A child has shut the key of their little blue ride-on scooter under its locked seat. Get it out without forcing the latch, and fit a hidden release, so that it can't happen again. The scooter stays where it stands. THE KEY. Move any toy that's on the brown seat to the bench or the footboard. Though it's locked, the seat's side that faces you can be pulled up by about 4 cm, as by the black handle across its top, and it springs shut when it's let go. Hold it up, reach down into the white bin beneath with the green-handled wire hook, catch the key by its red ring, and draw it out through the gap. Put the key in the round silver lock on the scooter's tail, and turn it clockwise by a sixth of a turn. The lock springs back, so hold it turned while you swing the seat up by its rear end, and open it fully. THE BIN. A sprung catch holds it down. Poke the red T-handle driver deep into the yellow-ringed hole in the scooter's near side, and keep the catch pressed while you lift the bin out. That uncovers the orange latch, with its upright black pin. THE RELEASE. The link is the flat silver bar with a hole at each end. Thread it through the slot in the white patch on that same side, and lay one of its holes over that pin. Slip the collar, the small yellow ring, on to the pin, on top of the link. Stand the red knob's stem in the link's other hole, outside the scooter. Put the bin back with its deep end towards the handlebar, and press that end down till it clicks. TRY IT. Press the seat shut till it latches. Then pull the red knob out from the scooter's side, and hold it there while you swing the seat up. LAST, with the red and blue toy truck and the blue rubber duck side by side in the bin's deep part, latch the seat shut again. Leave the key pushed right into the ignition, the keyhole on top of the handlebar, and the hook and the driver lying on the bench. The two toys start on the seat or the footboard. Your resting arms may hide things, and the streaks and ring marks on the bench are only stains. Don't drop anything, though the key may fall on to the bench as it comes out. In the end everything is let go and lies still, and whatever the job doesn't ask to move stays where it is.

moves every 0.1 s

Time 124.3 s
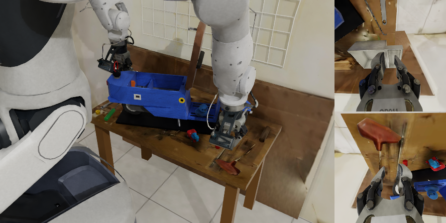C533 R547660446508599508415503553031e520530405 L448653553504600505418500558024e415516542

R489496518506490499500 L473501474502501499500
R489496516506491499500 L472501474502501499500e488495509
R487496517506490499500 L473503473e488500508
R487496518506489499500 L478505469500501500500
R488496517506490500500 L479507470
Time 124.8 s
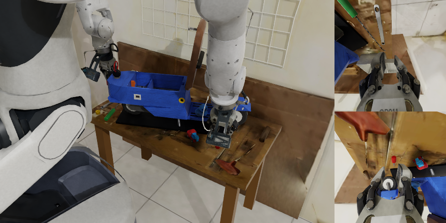C533 R541659453507598519407500536031e520528405 L436654541506599510420499560024e412515544

R494496511503495500500 L481509472
R499497506 L485509476
R501497505 L488508478
R501497504 L491506481
R501497504 L493505485
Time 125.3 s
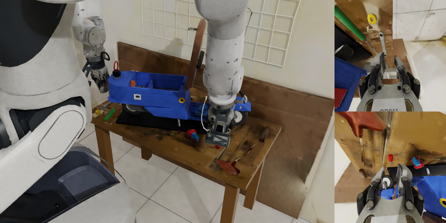C533 R540659454507598521406499534031e520528406 L430658531506599509420499560024e412519544

R501497504 L494503489
R501498504e499495507 L495503491
R501498504e499495508 L496503491
R502498502 L496502491
R502498502 L496502492e496505502
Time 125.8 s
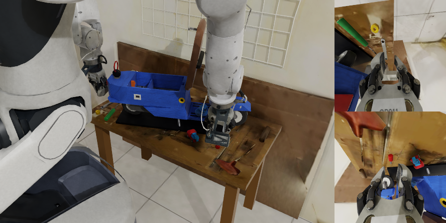C533 R540659454507598520406500534031e520527408 L428660527506599509420499560024e412521543

R501498503 L497502492e496505502
R501498503 L497502493
R501498503 L498501496
R501499503 L498500498
R501499503
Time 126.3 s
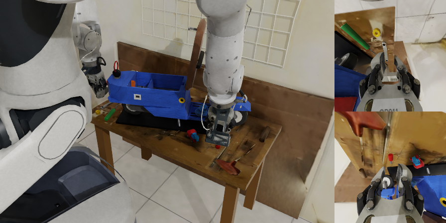C533 R540659455507598521406499534031e519527408 L427660525506599509420499560024e411523543

R500499503
R501499503
R501499502
R501499502
R501499502
R501499502
R501499502
R501499502
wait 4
R499513501501499500500 L503508495
R499524501 L505514491
R497522497 L505512493
R498518498 L504510495
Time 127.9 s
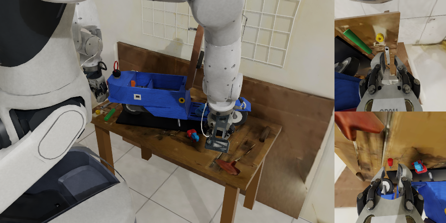C533 R540665456507597522406499533031e518533410 L428664523505599509420499560024e412527541

R500517500 L504510496
R499517498 L503510495
R499513498 L503508497
R499507499 L502508497
R499503499 L502508498
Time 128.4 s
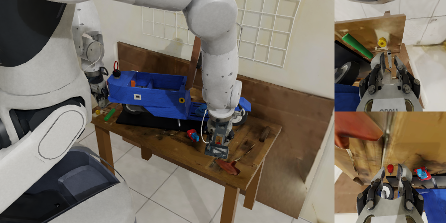C533 R540671456507597522406499533031e516538411 L429669521505599509420499560024e412531539

L502507498
L502507499
L502505499
L500504497
L500504496
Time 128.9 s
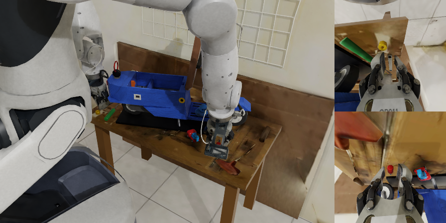C533 R540671455507597522406499533031e516538411 L429671520505599509420499560024e413533538

L500503497
hold
hold
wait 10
R500500500500499500476 L501501499500499499476
R500500500500499500476 L501501499500499499476
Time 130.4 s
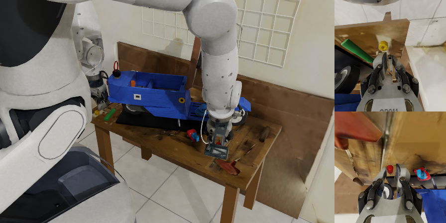C533 R540671456506597522405499532018e516538411 L429672520506599509419499559012e413534538

R500500500499500500486 L500501500500500500488
R500500500499500500492 L500501500500500500490
R500500500500500500492 L500501500500500500490
R500500499500500500492 L500501500500500500490
R500487499 L497486503
R500474499 L494472506
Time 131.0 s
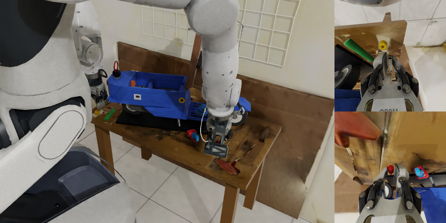C533 R539668456506597522405499532016e517536410 L428668520505599509419499559011e412531539

R499473500502501500490 L496464505500498500490
R496479499503502501490 L498463500499495500490
R493484497503503502490 L499462497498494500490
R497489498502502501490 L501475499499496500490
R495491498504503502490 L502475498500496500490
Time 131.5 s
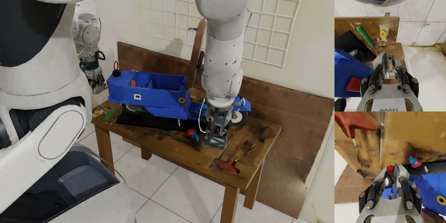C533 R537659456505596527407495536016e520527405 L426653520504600508415499552011e408518546

R491489498507505503490 L500468496499495500490
R489488497507507504490 L501462495498494500490e482474512
R492491499505504503490 L501474498499496500490e485484509
R492490500506504503490 L504475496499496499490
R489488499507506504490 L503468494499494500490
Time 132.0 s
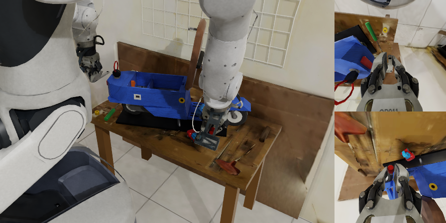C533 R534655455503593536410487542016e521525397 L425640518502600506410499544011e403509550

R487487498508506505490 L505463493499494500490
R492492499505504503490 L505476496499497499490
R492492499505504502490 L508478493499496499490
R489488500508505503490 L510472488499494500490
R487487497508506505490 L515466485498494499490
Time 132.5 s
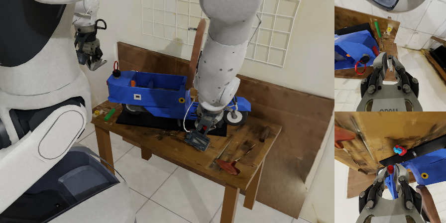C533 R528649454501587549416474548016e522523387 L427624513500600504406498533011e399499551

R487487498508507505490 L517469483498494499490e496489500
R487487499508507504490 L520473482499494499490e502493498
R486487499508506504490 L521474480498494499490
R491491499505503503490 L516482487
R496497499502513510490 L517488485500499499490
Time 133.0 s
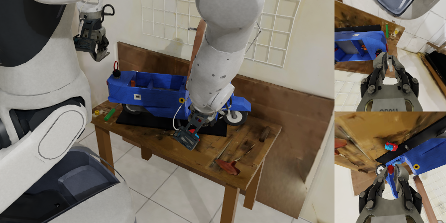C533 R522644454501581559426461555016e520523378 L435612504499600501403499523011e401495550

R500499499501524516490 L520490477499497500490
R499500500500525517490 L526490475499497499490
R498500500500523517490 L525496475
R498499501500523517490 L525502473500499499490
R499500500500524517490 L524504471500498499490e527516484
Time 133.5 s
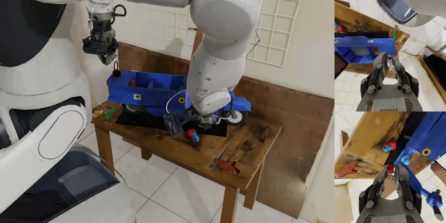C533 R522644454502581558468446577016e519525373 L444610493499600500402499519011e412496544

R498500501501515511490e496508489 L517502481e516513490
R498500499500515511490e495508489 L516505480
R499500499500522516490 L520508476501499500490
R498499501500524518490 L522509471501498500490
R499500500500515511490 L515506481
